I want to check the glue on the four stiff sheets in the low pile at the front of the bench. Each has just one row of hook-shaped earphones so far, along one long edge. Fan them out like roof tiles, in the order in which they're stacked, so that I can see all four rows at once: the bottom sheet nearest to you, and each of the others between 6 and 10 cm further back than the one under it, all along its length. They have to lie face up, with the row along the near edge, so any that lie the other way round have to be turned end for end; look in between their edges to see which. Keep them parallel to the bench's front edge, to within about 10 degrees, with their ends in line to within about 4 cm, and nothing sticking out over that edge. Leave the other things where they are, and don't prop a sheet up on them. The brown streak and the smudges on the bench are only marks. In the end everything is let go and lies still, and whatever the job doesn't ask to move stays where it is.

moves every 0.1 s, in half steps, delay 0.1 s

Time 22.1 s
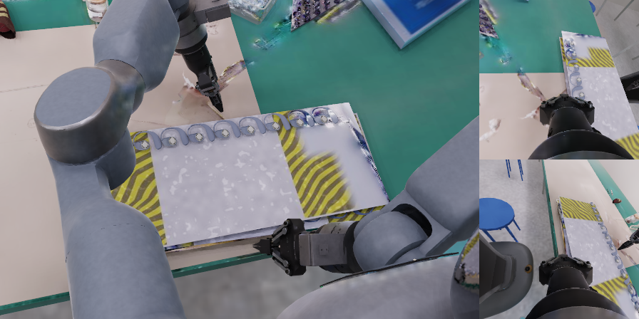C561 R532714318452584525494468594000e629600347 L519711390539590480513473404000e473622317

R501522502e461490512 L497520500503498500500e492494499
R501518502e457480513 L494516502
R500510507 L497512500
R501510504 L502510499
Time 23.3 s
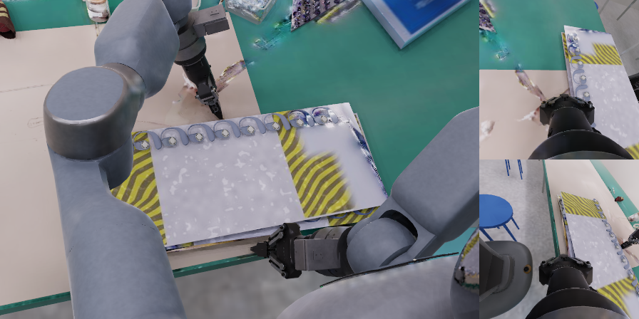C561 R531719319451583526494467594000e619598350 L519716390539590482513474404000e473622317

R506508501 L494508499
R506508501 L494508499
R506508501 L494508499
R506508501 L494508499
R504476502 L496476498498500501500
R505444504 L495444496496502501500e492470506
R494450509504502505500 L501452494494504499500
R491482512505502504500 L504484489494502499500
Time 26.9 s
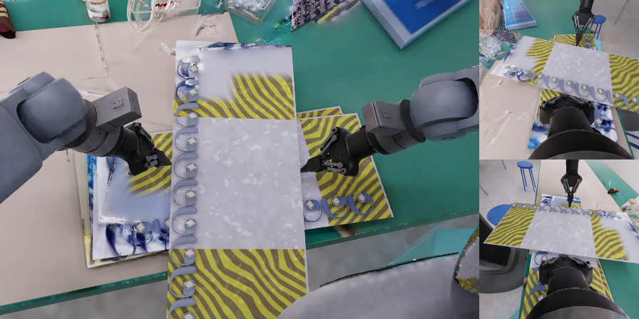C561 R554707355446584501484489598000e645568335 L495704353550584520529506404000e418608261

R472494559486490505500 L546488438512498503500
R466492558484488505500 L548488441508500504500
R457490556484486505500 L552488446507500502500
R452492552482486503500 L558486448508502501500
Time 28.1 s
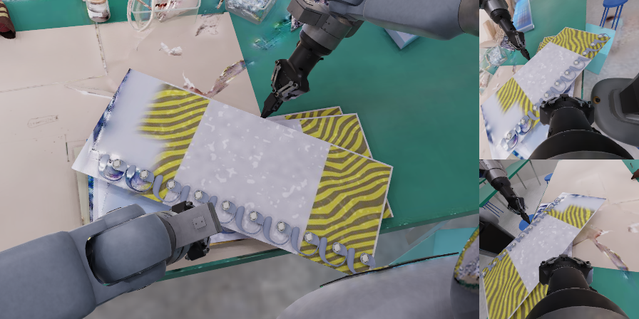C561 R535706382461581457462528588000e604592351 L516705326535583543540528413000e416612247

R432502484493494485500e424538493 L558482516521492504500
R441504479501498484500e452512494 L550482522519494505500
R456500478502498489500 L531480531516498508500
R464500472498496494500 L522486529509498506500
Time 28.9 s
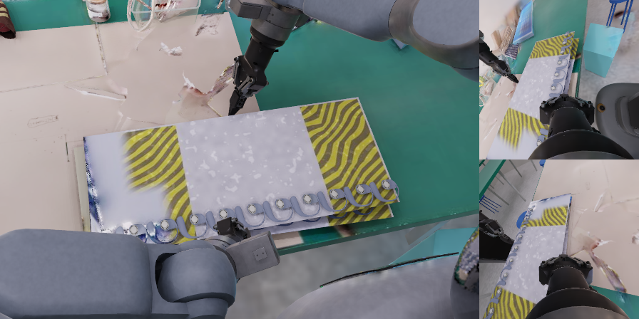C561 R521709383473586458465532588000e585600349 L532707324531580551541537417000e423612274

R499518488497498500500 L490510520505498504500
R498508494e502518499 L496502508503498500500
R498502504500500500500e504516499 L498500497500500500500e509472528
R493500510503504500500 L499500488496502501500e512462536
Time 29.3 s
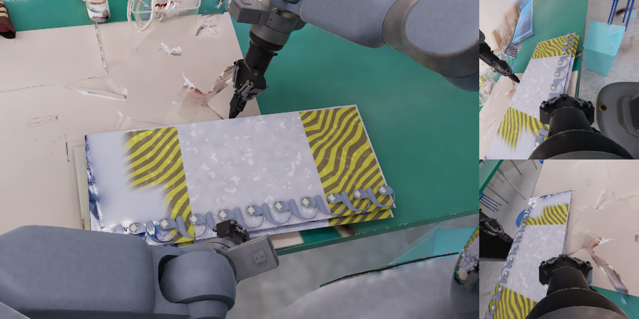C561 R521712383474587458465532588000e585603349 L531709324530580551542537417000e424611277

R495498529510504500500 L504498472491506502500
R494494542513504500500 L507496460487508503500
R498494527508504501500 L505496474491506502500e507476515
R500498510 L502496496e507482515
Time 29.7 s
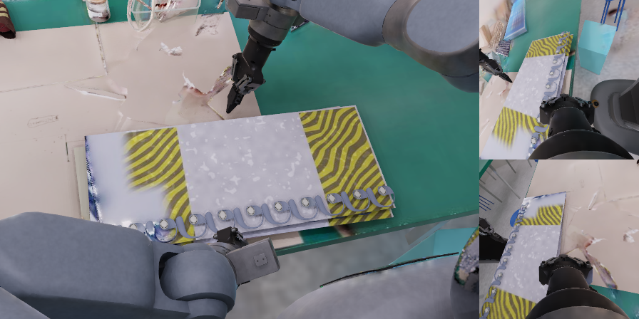C561 R520712388472589464467527591000e585603349 L532709318531584545538532413000e425606281

hold
hold
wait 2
R498478504 L493500498497500502500
R496456508 L482502493496500505500
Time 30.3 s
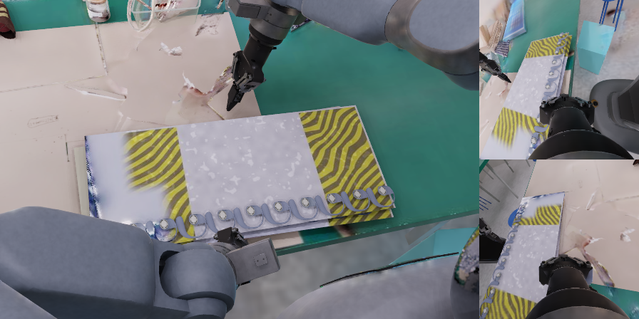C561 R520711389472589465468526591000e585602349 L532709318531584544538532413000e426604283

R514450489506500498500 L474502492495500506500
R536456462510502497500 L470502487493500508500e508450517
R557476424511500494500 L469500489493500508500e514440525
R563496401512498493500e622424492 L470500490494502509500
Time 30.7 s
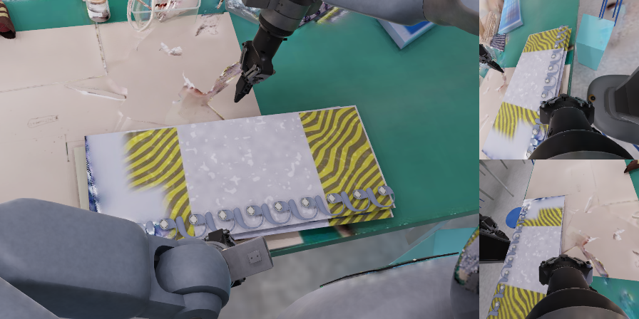C561 R525702388472592472471520594000e597587350 L527710316527588540537529412000e426597283

R566502389512498493500e619444485 L469502489493502508500
R559496390513500497500 L470502487493502508500e509454508
R560496394515498496500 L467502490493502508500e516448518
R568500395514498495500 L468500491493502508500
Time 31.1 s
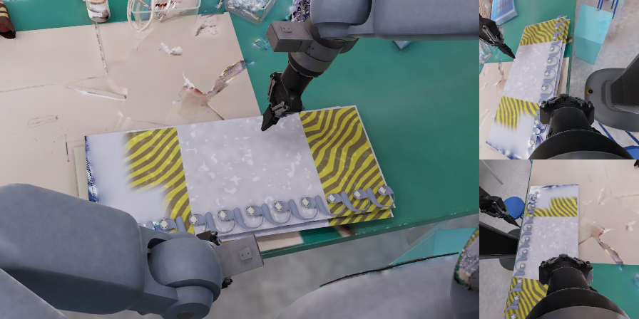C561 R538702371476596484474509596000e620574347 L520710313522591535534527410000e428589285

R567500396514500495500 L467502490493500508500
R566500399514500495500e556458468 L469502489494500509500e518456514
R566500399514500495500e543456467 L467502487493502508500e527448522
R569500402515500493500 L468500491493504508500
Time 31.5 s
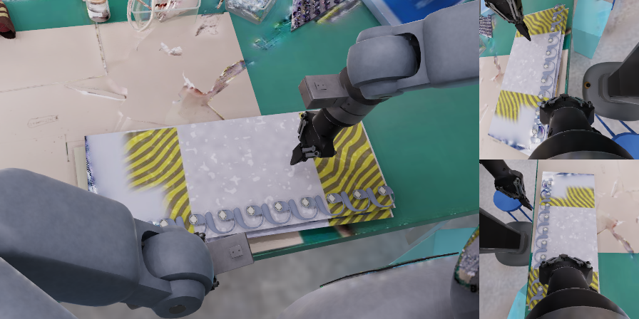C561 R551703355479598495475500597000e633568341 L514711311518593531533524409000e430582287

R568500401514500495500 L466502491494500509500
R566500399515502496500e537480472 L467502490494500509500e525460516
R564502403515502496500e523480477 L469502486493502508500e535450523
R566504402514500495500 L467502490493502508500
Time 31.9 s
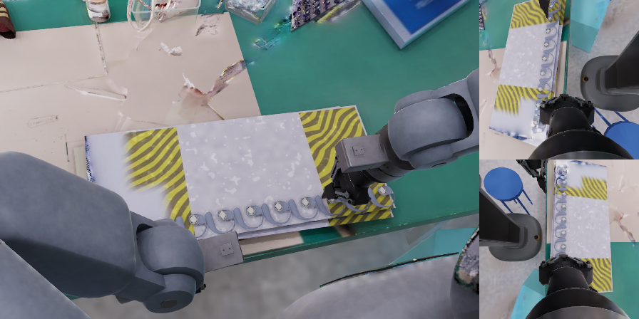C561 R565703339482598509478487597000e643563335 L508711309513596526530521407000e433573289

R543526432508500497500 L467502490492500509500
R522550453e466526531 L466502491493500508500e533460517
R509558483e442518539 L471502492495502506500e541456524
R509554496 L468502491493502508500
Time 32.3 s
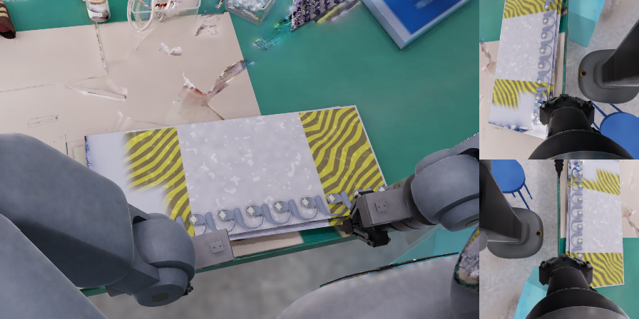C561 R574709325484597516478481596000e642566336 L501712306507598520528518406000e439565291

R502532506503502498500 L480502510502500506500
R498512511e457490516 L485500529511498504500e522492519
R494502512504500502500e448472512 L490502533512498503500e525494523
R499500521508500501500 L486500538514500505500
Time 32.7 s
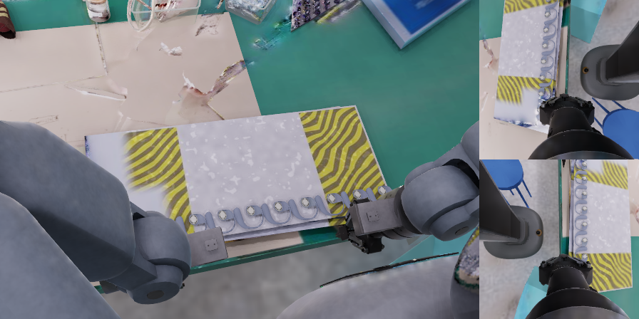C561 R574714326485597517479480596000e634568340 L497712309504597524528522406000e443562294

R501500517506500501500 L488502540514498505500
R498500514506500501500e461482505 L489502541515498503500
R498502517507500502500e450478508 L492502542514500502500
R499500518506500501500 L489500548514500502500e514502515
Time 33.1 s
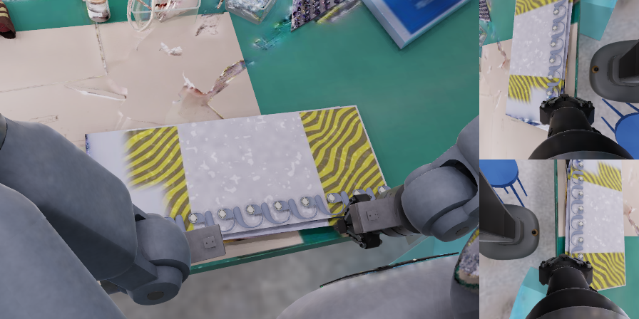C561 R573714329484596521479476595000e629565342 L495712315501595532528530409000e444563296

R498500527508502501500 L491498537508498501500e518494514
R491500537512502503500 L492498529
R487502543514500505500e470502507 L493498520
R486500551516500505500e466500508 L497498515
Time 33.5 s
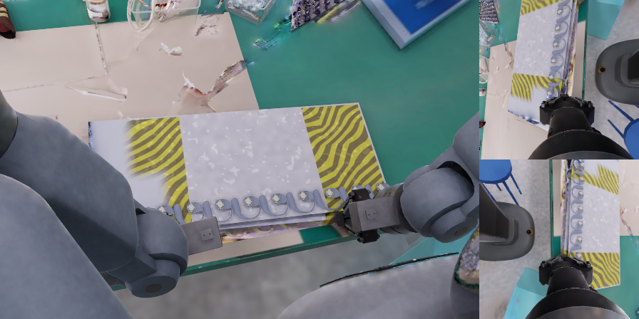C561 R573714333483595526480470593000e625565342 L494712322500593537528535411000e447563298

R490500550511502502500 L498498511
R490500546 L498498511
R486498548 L496498521e512492506
R483496551 L493498530e513490507
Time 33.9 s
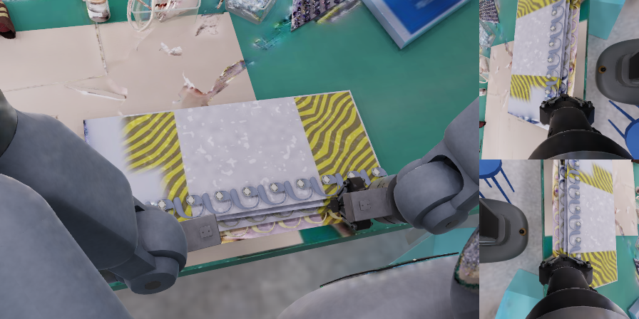C561 R571715342482593532481465592000e621564343 L493712323500593537528535411000e447562298

R486496544 L489498536
R488496537 L489498536
R491496524e489490498 L494498525
R494496515e489492498 L499498516
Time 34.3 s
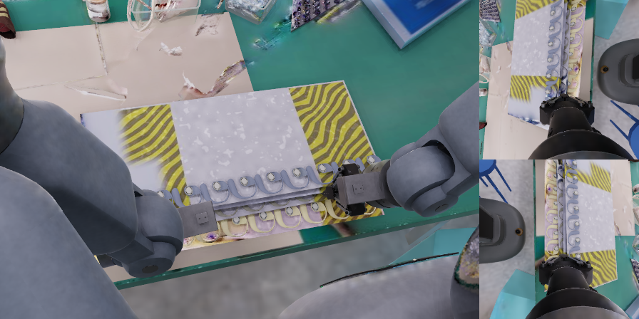C561 R569715348482593532481464592000e620562343 L492712328500593537528535411000e449561299

R497498510 L500498507
R497498510 L500498507
R497498510 L500498507
R499498508 L500498507
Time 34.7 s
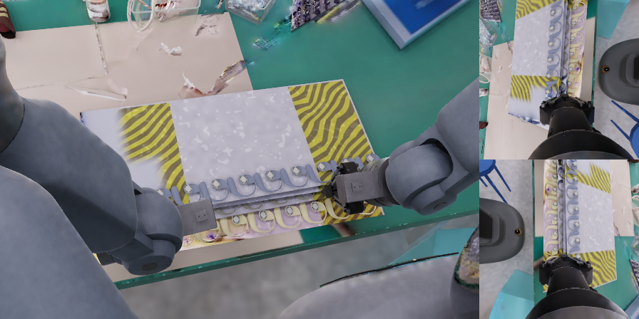C561 R568715348481593533481464591000e619562343 L491712328500593537528535411000e449560299

R498498507 L502498506
R498498504 L501498504
hold
hold
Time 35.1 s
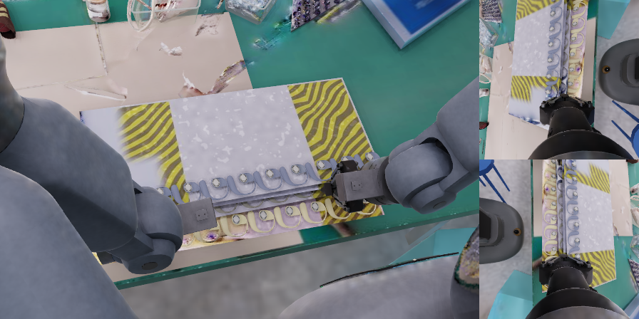C561 R568714349481592533481463591000e619561343 L492712329500593537528536411000e449560299

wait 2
R497500510 L495500514
R493500520 L492500526500502500500
R491500527500502500500 L488498537501504502500
R489500526501504502500 L487498535
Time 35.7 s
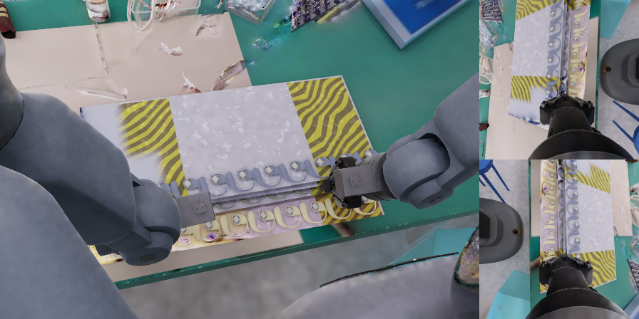C561 R568714352482593533482464591000e618561343 L491712332501593537527536411000e449560299

R494496509 L491498517
R498494494498502501500 L496496501500502500500
R500488490 L499488496
R501484492 L498482494
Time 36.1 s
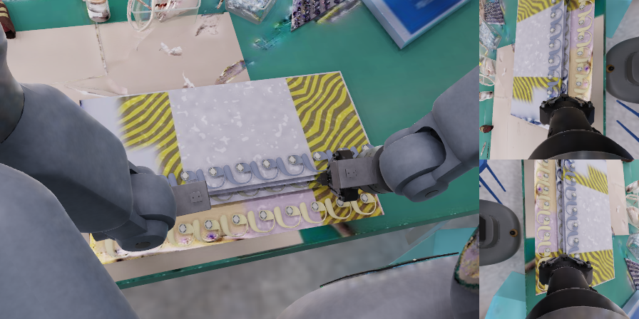C561 R566713354481592534484463591000e618560342 L490711336501592538526537411000e450558298

R499490506e492484493 L495492504
R496498518e488490497 L491502514e491502494
R496500531 L489502528e492506496
R495502534 L490502533
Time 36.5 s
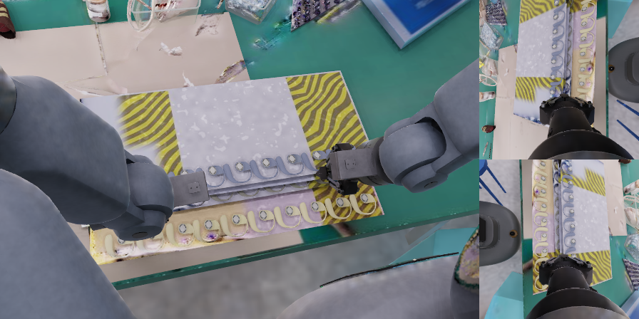C561 R565711357481592533484463592000e618557341 L489709339501593538525536410000e449556296

R492500536 L490502533
R491500537 L490502533
R491498534 L490502533
R491498534 L490502533
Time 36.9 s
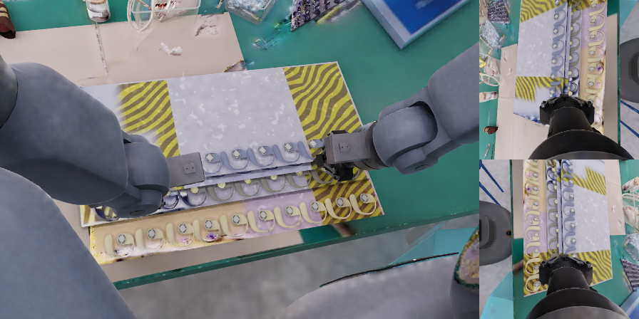C561 R564711363482593533484464592000e616557341 L487709345501593538526536410000e450556297

R491500534 L491502532
R491500537 L493502533e494510502
R492502529 L493502528e492512499
R493502523e505510504 L491502522
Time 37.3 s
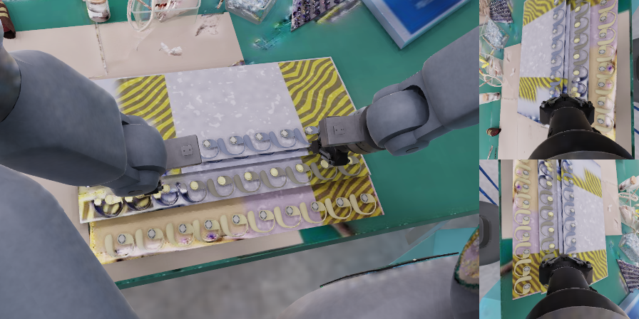C561 R562711371481592534484463592000e615557341 L486709353501593538525536410000e450557298

R496498505e511504502 L495498506
R502492493 L500492493
R503484490 L500484490
R502478493 L498480491
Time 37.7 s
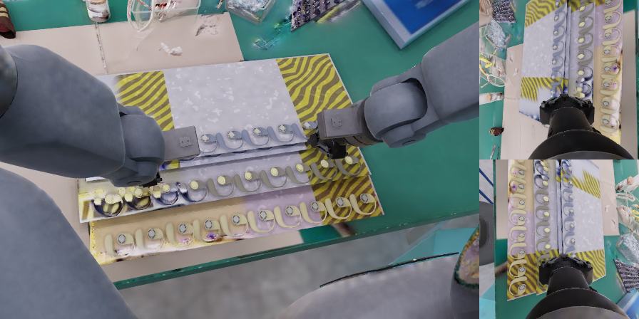C561 R562709373481592534484463591000e616557341 L485707356501592538525537411000e449557297

R499488508 L495490504
R496500518 L492502516
R493504528 L491506527
R492506529 L492508529
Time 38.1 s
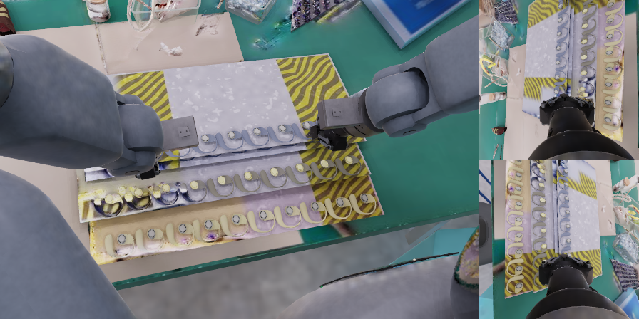C561 R561707377481592534484463591000e617555340 L484704358501592538525537410000e450555296

R493508530 L492508529e495518506
R492508529 L492508529e493518508
R492508529 L490508530
R492508529e502518509 L490508530
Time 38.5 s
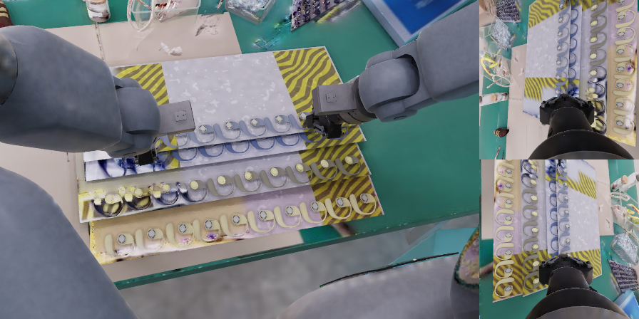C561 R560707383481592534484463592000e615556341 L483705364501593538526536410000e450557297

R493508530e504520509 L491508532
R495508529 L491508532
R495508526 L492506526
R495508519 L495506519e496516505
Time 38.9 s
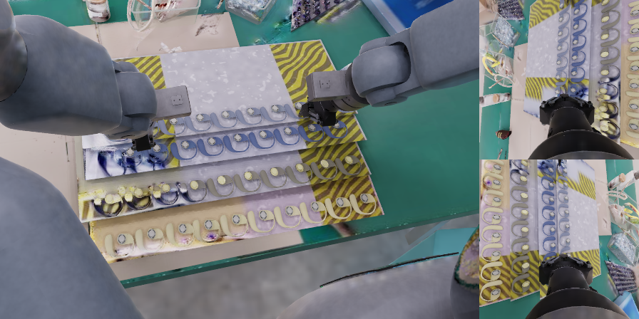C561 R558708390481592534484463592000e615559342 L481706372501593538526536410000e451559300

R498500504 L498502504e492508499
R500494490 L500496490
R500496487e513500497 L500498487
R502502489e513506500 L502504489
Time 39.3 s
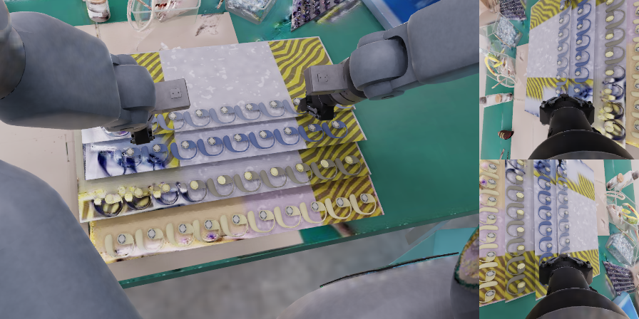C561 R557707393481592534484463591000e614559342 L480705374501592538526537411000e450560300

R503506490 L500506490
R502508489 L500506490
R503508490 L500504493
R503506490 L499504496
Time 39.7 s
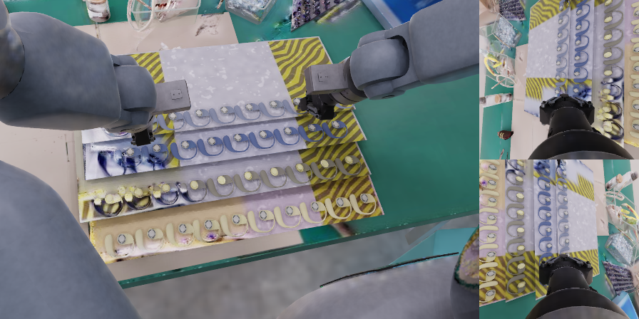C561 R557707392481592534484463591000e615559342 L481705374501592538525537410000e450560300

R502504493 L498502497
R502502496
hold
hold
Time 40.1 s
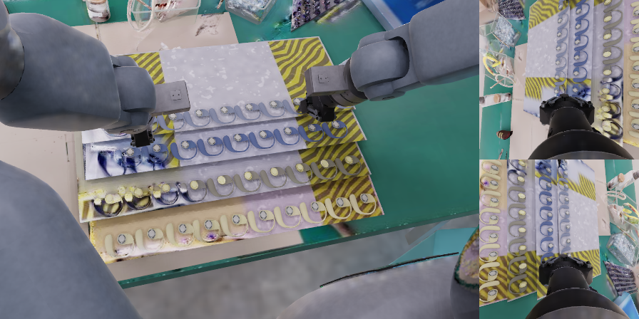C561 R557707392481592534484463592000e615560342 L480705373501593538526536410000e450560300

hold
R503474490 L501474492
R505448484 L502446483
R529430485 L484430472
R555428483 L462430461
R577432486502500499540 L439434453500500500540e454460410
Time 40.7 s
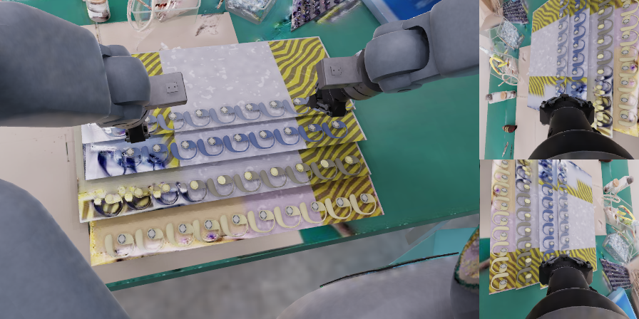C561 R562697388481592533484464592000e622551337 L477695369501593537526536410000e448552291

R583434487500500500540 L434436453500500500540e449468400
R590438489500502500540e588462430 L427440450500498500540
R590436492500502500540e589470425 L429438453502500499540
R587438489500502500540 L428438452502500499540
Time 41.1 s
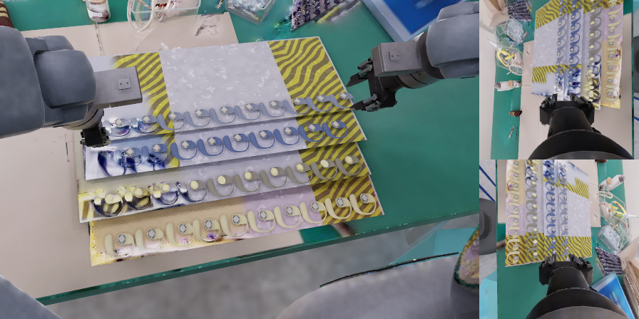C561 R579684386482593533483464592046e637542323 L463682358501593537526536410046e439545271

R587436492501500502540 L426438453500500500540
R588436490501500502535 L428436455501500502536e474496389
R591436494503502500522 L424436457503500500522e470510385
R576444495503502500510e555492420 L438446462502500499510
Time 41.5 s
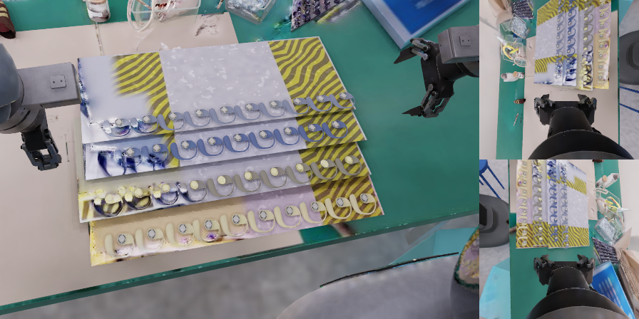C561 R596673383482593533483464592093e649537309 L449671349500593537525535410093e435541252

R563452497e547500434 L445452471
R532472499 L469470489e489514453
R511488504 L487490500e485518477
L501496504
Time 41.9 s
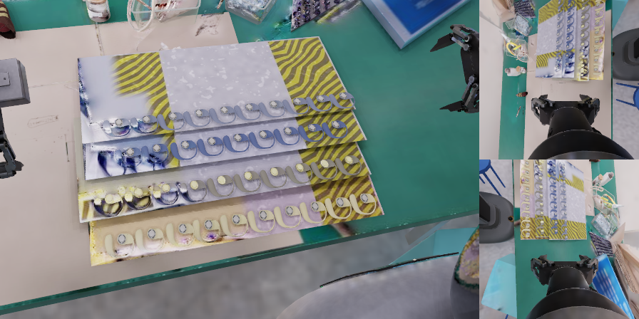C561 R608664382482592534484463592103e658535296 L439663342501593537525535410103e433542237

L501496504
L501496504
L500496503
hold
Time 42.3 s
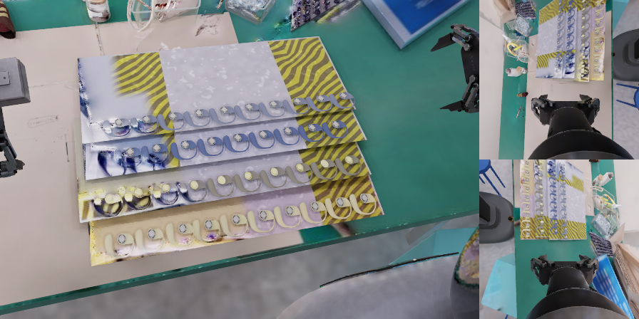C561 R608664382482592534484463592103e658535296 L439662343501593537525536410103e432543237

hold
hold
hold
hold
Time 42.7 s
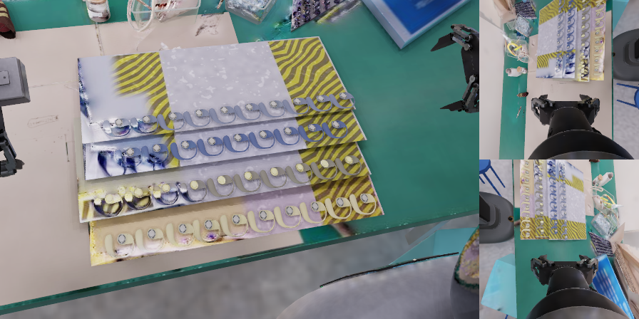C561 R608664382482592534484463592103e658535296 L439662343501593537525536410103e432543237

hold
hold
hold
hold
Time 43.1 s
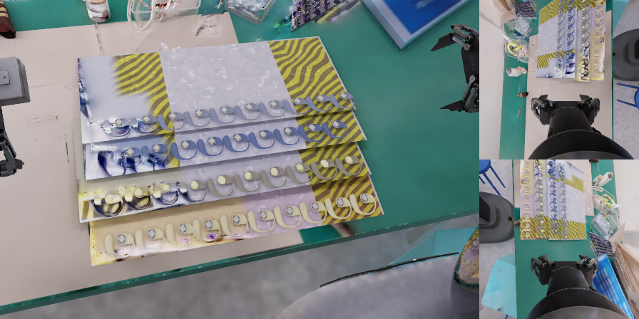C561 R608664382482592534484463592103e658535296 L439662343501593537525536410103e432543237

hold
hold
hold
hold
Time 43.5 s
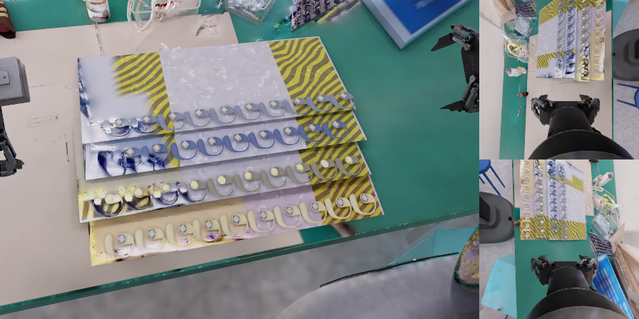C561 R608664382482592534484463592103e658535296 L439662343501593537525536410103e432543237

done
